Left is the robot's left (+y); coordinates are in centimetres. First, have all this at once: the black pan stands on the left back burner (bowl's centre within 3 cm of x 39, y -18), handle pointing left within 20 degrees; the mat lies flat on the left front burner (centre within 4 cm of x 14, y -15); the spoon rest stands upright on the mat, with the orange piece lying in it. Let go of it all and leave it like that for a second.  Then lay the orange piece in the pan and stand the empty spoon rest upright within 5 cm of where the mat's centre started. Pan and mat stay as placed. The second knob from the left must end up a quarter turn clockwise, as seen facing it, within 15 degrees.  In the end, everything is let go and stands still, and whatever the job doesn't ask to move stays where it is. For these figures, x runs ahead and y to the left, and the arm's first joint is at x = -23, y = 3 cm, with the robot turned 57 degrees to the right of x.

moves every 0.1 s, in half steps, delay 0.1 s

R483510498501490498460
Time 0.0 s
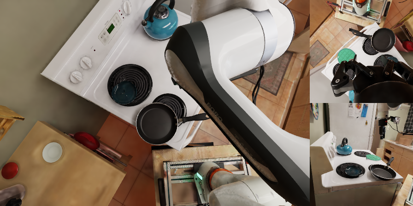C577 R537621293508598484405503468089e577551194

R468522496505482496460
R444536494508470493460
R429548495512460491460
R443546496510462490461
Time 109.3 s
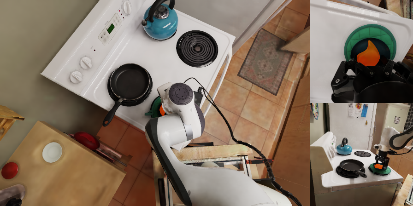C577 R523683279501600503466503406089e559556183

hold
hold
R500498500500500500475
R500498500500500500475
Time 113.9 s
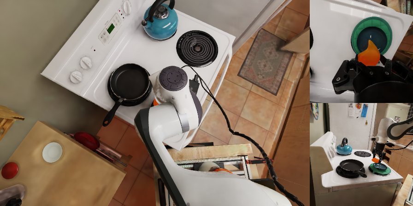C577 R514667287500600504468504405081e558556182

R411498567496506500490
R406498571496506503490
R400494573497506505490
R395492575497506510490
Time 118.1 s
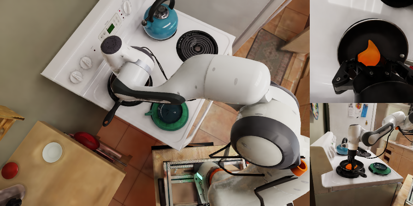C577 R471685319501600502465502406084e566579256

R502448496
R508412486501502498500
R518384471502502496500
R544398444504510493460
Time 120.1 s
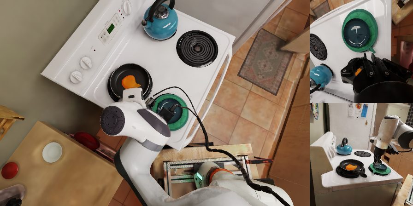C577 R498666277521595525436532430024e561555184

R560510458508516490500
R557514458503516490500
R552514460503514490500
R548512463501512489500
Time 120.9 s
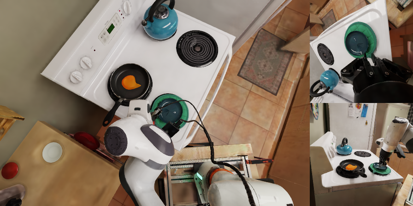C577 R505667270527592529432540438024e562557172

R536518467500508491500
R533516470499508493500
R530514475498506492500
R528512479498506492500
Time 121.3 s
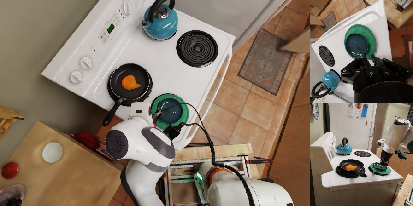C577 R506668269528591529431541440024e562558171

R527512480498504492500
R525512479498504492500
R525512479498504492500
R522510485498504495500
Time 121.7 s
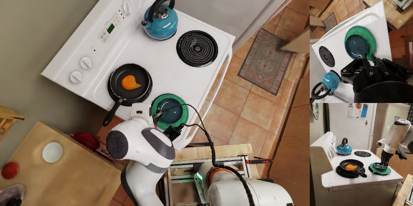C577 R507668268530591528431541440024e562558170

R516504493
R510500499
R505500503
R500500504
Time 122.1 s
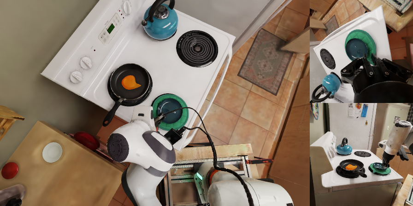C577 R510669266532591528431542441024e562559167

R498500504
R496500503
R495500502
R496500500
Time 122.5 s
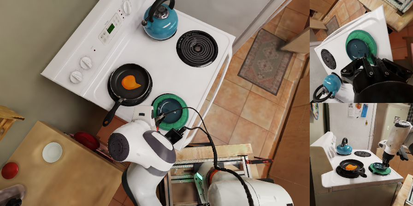C577 R510669266532590528431543442024e562559167

R496500500
R496500500
R496500500
R495500502
R499516506
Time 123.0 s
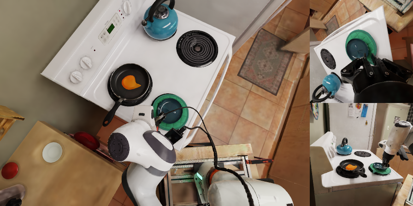C577 R510669266532590528431543441024e562559167

R502528513
R503532515
R504536518
R505536516
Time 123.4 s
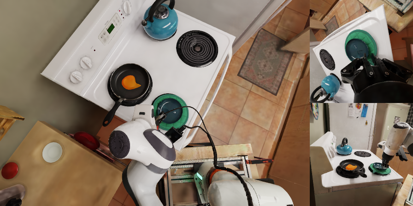C577 R511671267533591527431542441024e561559169

R506534515
R507530513
R507526513
R507524513
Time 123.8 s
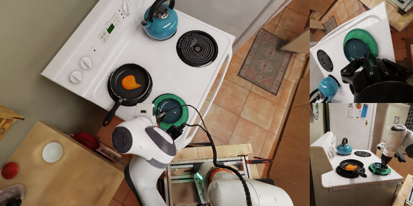C577 R511675268532591525431541440024e559558172

R507526513
R507524513
R506520510
R502516508506500501500
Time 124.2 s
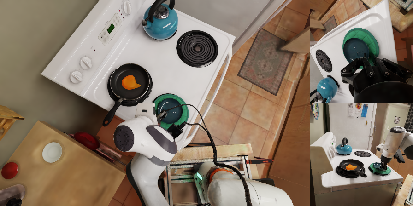C577 R512677269532591525431541440024e558558173

R502512505506500501500
R502510505506500501500
R502510505506500501500
R503510504
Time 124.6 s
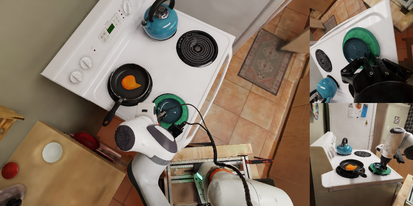C577 R512677269532591526432541440024e558558174

R502508501
R500504500
hold
hold
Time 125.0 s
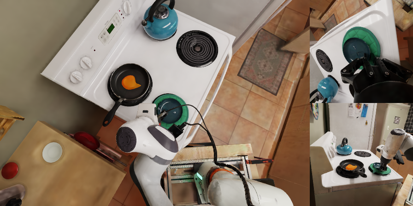C577 R513679270532591527431542441024e558558174

hold
hold
R498498499500500500475
R498498499500500500475
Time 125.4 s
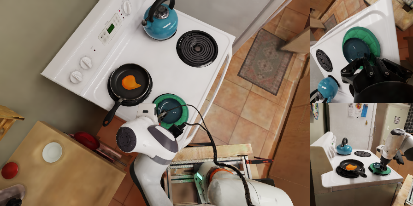C577 R513679270532591527431542441022e558558174

R498498499500500500479
R498498499500500500490
R498498499500500500492
R498498499500500500492
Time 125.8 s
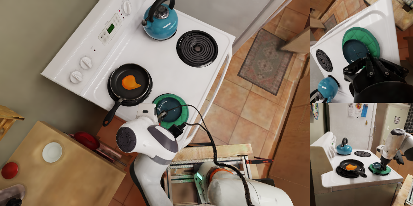C577 R512679270532591527431542441007e558558174

R498498499500500500492
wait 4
R502478501
R502458501
R521448523
R543442542
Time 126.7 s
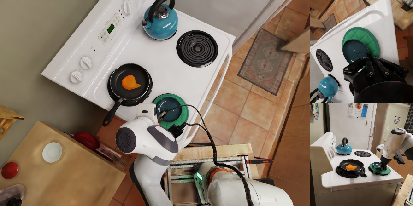C577 R512677270531591528431541441007e559558174

R550450546
R561464554
R567476560497498494493
R574484568497496494493
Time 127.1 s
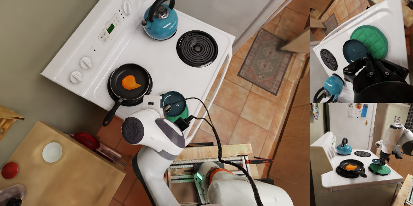C577 R517672277530591528429541442007e561557173

R579490576498496495493
R577496579497496496493
R576500578498494499493
R573504579498494499493
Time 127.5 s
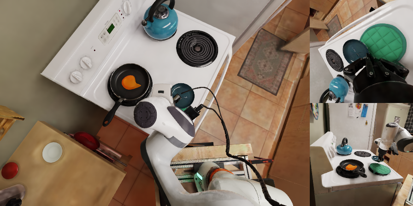C577 R528669287532590528430543443007e560557177

R573504579497494501493
R571506578496494500493
R571504578496494500493
R569502581496494500493
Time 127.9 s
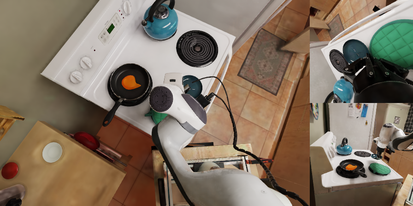C577 R538670298533590528430543443007e559555183

R561500579497494501493
R560498581497494501493
R560498581496494503493
R560502581496494503493
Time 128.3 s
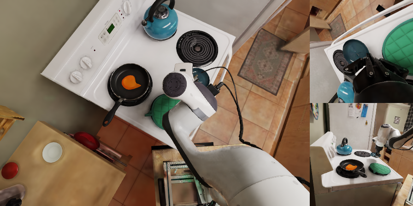C577 R548670308533590528430544443007e561554192

R560504578496494503493
R544506561496494503493
R528522545496494503493
R517532532497494501493
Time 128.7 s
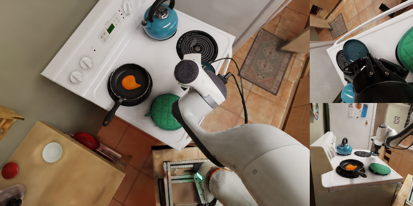C577 R556671317533590528430543443007e564553200

R511530522
R505532516
R503528515
R501526514
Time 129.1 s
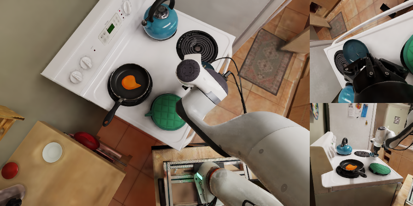C577 R557676319533591527432542441007e567553207

R501522514
R502520513
R504518514
R504516514
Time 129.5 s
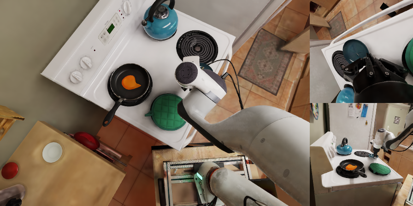C577 R557680319533591527432542440007e569554210

R504516514
R502510513
R502504513
R504498514
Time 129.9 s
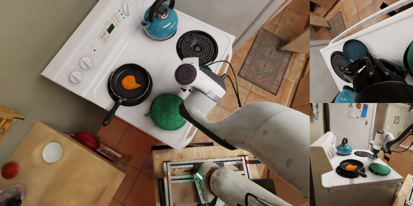C577 R557682319533591527432542440007e571554213

R504496514
R505496512
R505496512
R504496509
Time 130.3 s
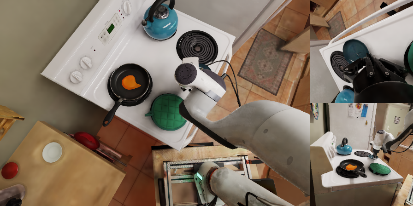C577 R557682319532591527432542441007e571554214

R503498506
hold
hold
hold
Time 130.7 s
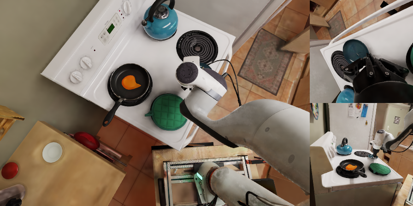C577 R558682320532591528431542441007e572554214

hold
hold
R500498500500500500514
R498494499500500500513
R489470491500500500512
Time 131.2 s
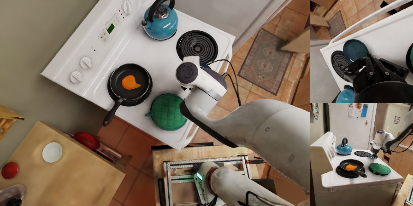C577 R557682320532591528431542441012e571554214

R480448482
R454438479505496507519
R436434479509492512520
R427436478514490517516
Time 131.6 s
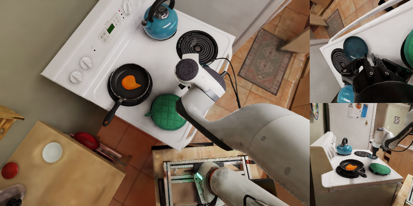C577 R552677321528592528429539442028e569554210

R453456477509492512506
R455464478510492515500
R447470480510490519500
R435468480513488523500
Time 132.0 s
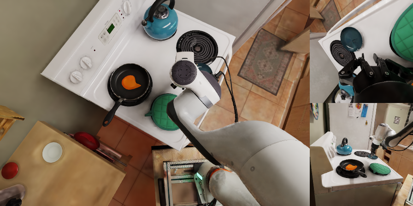C577 R540669320518592535428537441040e564553201

R450476479508490518500
R448474478510490519500
R442470482511490522500
R431466480512488525500
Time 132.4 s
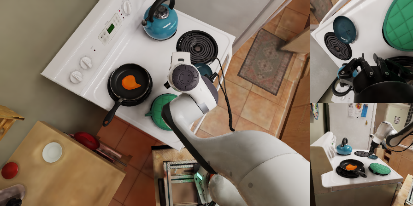C577 R529665320506591541426532440040e564553197

R449474481508490518500
R447474480508488518500
R442474482509488521500
R433470481512486525500
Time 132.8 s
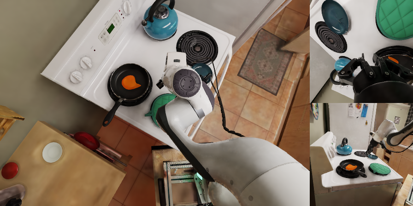C577 R518659320493588547426527438040e565553195

R449480481508488518500
R446482482507488520500
R440480485508488523500
R428478486509486525500
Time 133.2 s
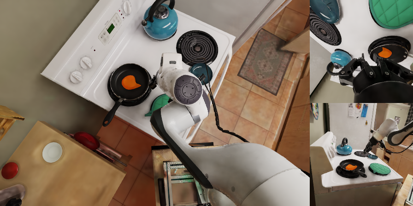C577 R507654319481584551427522436040e567553194

R443488487506488519500
R442492489506486519500
R436488492506484522500
R424484493509482525500
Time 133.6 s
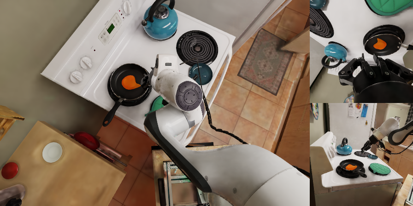C577 R496648318468578554428517433040e569552196

R439492494506486519500
R438494496504486518500
R454500500502490513500
R452496503503488511500
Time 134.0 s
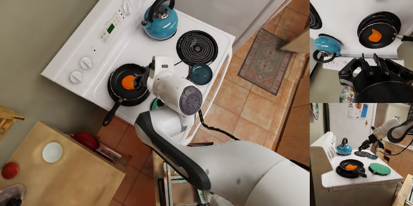C577 R487644317456571555430512429040e572552201

R455502503504490509500
R449498502504488509500
R452502501506488510500
R461506501505490507500
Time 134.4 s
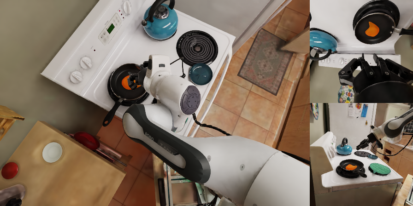C577 R480641317449566555432508427040e572552205

R467506507504490505500
R462504507506490506500
R460504503508490507500
R436496501508486514500
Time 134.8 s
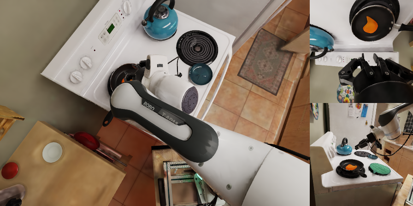C577 R477640317444563555434506425040e570553208

R410486501512482520500
R421486507511484517500
R416484515513482518500
R412488515513482521500
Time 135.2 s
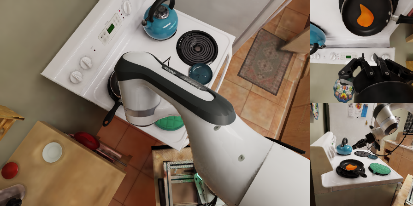C577 R468637315436555553438503422040e567554210

R406492512513482523500
R425496511511486517500
R434500512510488515500
R441500508510488515500
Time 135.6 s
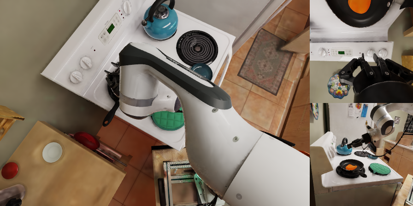C577 R456635316427546550444500417040e563555213

R445500509510490515500
R452502508509492512500
R461502508509492509500
R468502508508494507500
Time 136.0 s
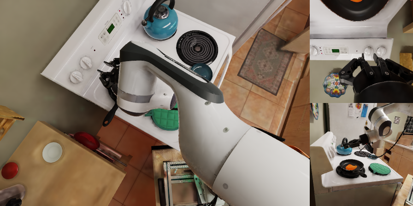C577 R449634317422540548447499415040e561556215

R471502507508494507500
R472502505507494508500
R472504505507496508500
R472504505507496508500
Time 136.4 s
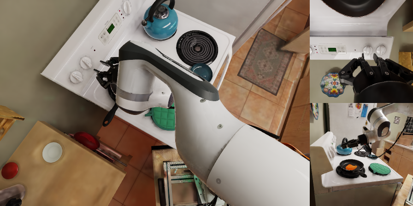C577 R446634317420537546450499414040e559557216

R477506505506496506500
R484506505507496504500
R488504505505498503500
R491504504e486504497
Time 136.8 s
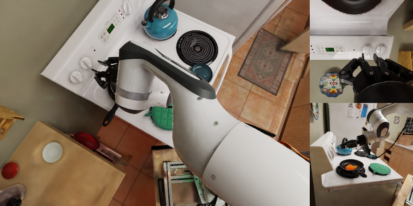C577 R444634317418535546451499413040e558557216

R491502504
R489504499
R487506495
R491506495
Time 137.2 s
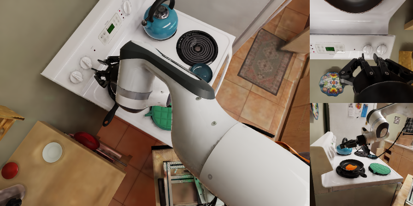C577 R444634318418534546451499413040e557558216

hold
hold
R501496503
R502496501
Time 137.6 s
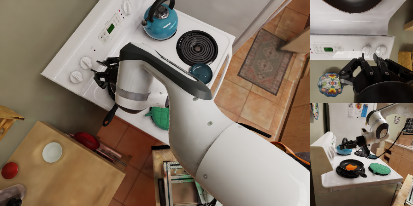C577 R443635318418533546451500413040e556558216

hold
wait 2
R485506506
R473512512
R466514516
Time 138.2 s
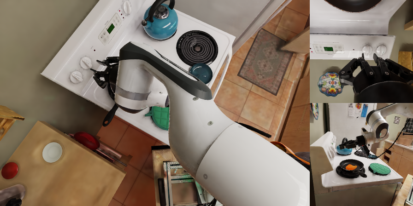C577 R442634318418533546451500413040e556558216

R463518518
R465518517
R470516518
R472512517
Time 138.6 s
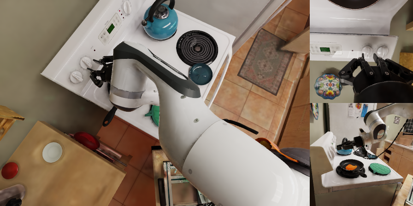C577 R438636320418533546452501412040e552560218

R476510514
R479510513
R480510512495502502500
R480510512495502502500
